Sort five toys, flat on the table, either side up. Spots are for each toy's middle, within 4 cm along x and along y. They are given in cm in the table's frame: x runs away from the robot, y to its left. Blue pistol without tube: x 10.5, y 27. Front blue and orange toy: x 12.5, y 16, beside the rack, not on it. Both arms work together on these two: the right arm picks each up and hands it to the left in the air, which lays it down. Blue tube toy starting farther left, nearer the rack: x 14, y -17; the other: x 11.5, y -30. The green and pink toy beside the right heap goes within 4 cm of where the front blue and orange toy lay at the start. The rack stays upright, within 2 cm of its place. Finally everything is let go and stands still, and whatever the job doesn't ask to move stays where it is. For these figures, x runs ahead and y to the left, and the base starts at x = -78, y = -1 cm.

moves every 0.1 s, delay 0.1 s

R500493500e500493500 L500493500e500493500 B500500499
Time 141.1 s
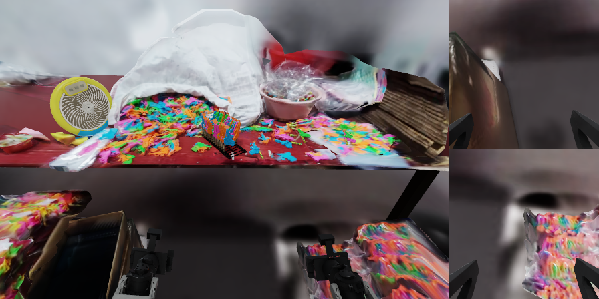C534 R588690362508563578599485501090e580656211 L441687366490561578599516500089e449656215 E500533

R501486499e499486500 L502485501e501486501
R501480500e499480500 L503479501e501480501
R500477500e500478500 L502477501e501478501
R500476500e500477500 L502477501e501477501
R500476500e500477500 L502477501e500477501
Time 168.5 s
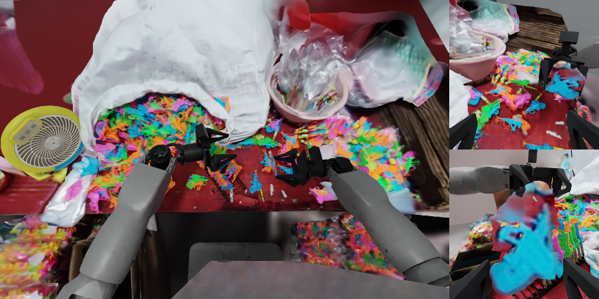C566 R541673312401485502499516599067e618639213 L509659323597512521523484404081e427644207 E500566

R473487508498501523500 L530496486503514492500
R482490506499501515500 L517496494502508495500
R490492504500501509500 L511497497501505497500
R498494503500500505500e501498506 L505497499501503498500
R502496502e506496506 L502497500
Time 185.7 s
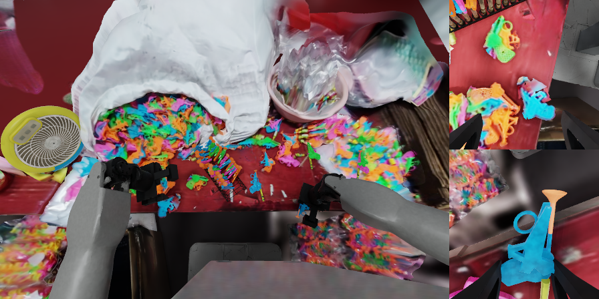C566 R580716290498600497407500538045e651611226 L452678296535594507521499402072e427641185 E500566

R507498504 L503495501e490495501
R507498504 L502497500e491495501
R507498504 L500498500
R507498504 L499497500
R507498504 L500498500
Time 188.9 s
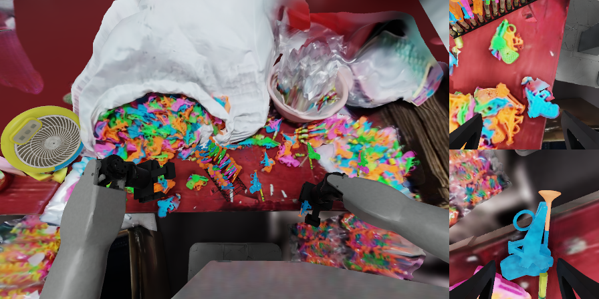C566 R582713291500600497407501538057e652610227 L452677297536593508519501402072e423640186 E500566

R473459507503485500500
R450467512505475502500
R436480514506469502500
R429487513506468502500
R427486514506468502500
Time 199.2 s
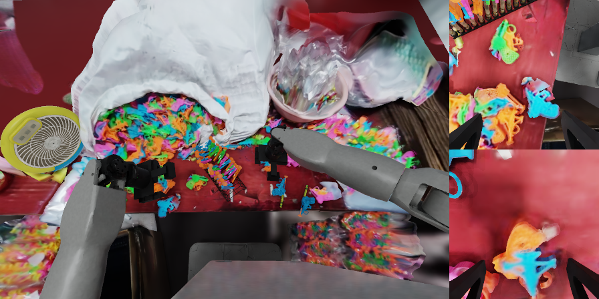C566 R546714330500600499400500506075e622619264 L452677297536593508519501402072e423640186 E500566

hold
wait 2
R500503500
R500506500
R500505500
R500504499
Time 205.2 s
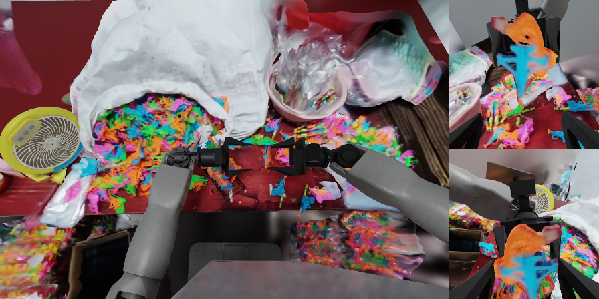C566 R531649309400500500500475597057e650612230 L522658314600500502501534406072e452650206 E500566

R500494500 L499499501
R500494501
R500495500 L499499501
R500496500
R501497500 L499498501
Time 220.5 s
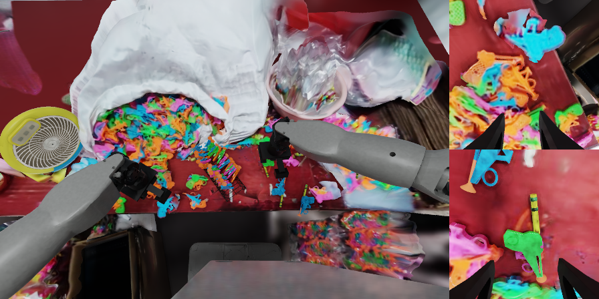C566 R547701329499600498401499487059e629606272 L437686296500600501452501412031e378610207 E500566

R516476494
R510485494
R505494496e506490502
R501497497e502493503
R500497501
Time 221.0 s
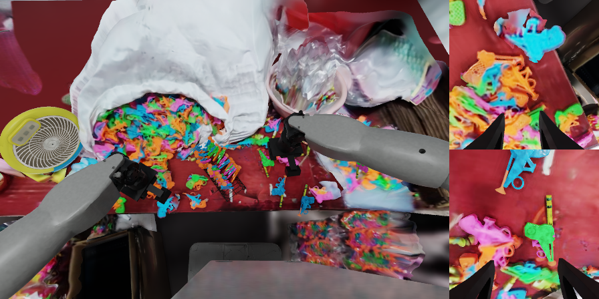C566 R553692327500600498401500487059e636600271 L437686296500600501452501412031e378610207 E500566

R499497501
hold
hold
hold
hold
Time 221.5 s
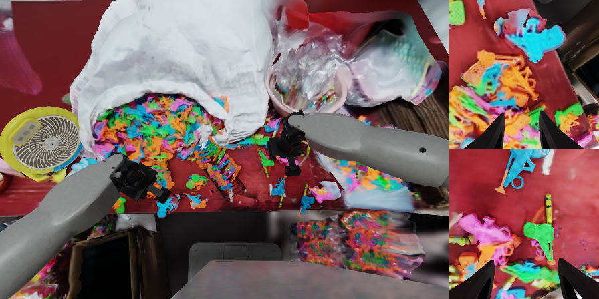C566 R552692328500600498401500487059e636600271 L437686296500600501452501412031e378610207 E500566

hold
hold
hold
hold
hold
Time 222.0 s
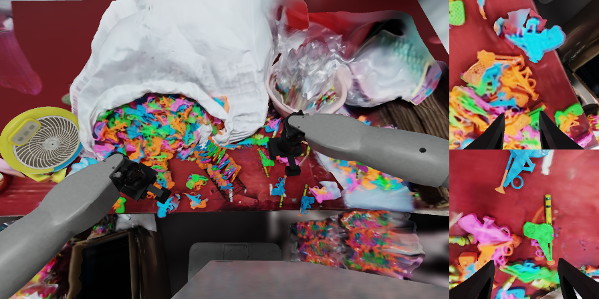C566 R552692328500600498401500487059e636600271 L437686296500600501452501412031e378610207 E500566

hold
hold
hold
hold
hold
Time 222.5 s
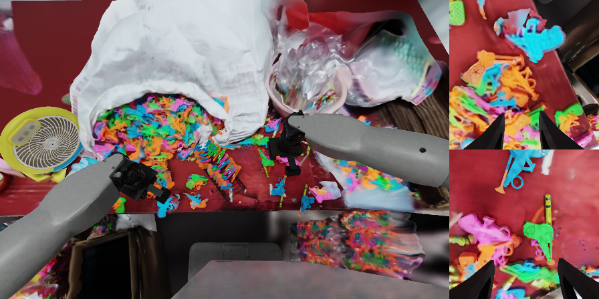C566 R552692328500600498401500487059e636600271 L437686296500600501452501412031e378610207 E500566

done
